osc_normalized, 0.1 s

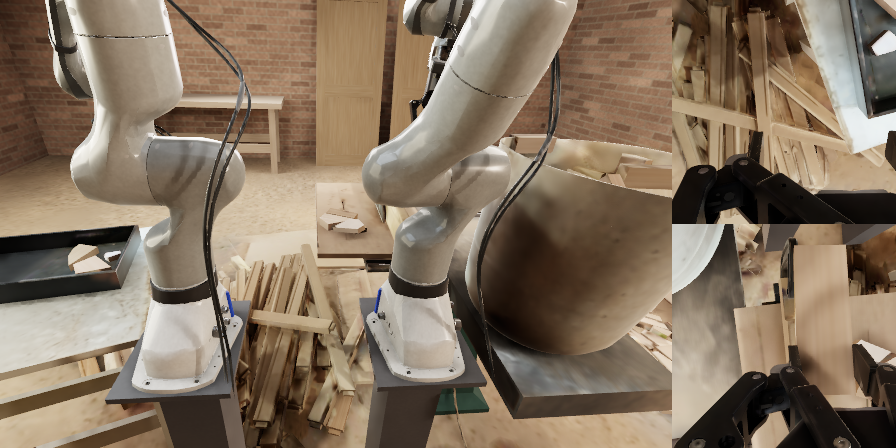R 328 -324 392, -20 14 -97, 11 99 12, 42. L 418 446 260, 0 0 -100, 7 100 0, 87. Camera -534 -7 599, 88 -8 -46, -7 -100 4

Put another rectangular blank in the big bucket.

[-0.035, -0.036, 0.066, -0.012, -0.011, -0.056, 0.94, -0.006, -0.075, -0.013, -0.005, 0.007, 0.040, -1.00]
